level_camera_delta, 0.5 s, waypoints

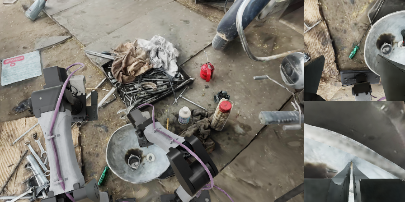R -44 861 348, -6 95 31, 98 -1 20, 3. L -265 599 345, -3 89 46, 100 -1 7, 87. Camera 852, -2 82 57, 100 2 0

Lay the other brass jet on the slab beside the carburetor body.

R498495504503500502497 L500500500500500500500
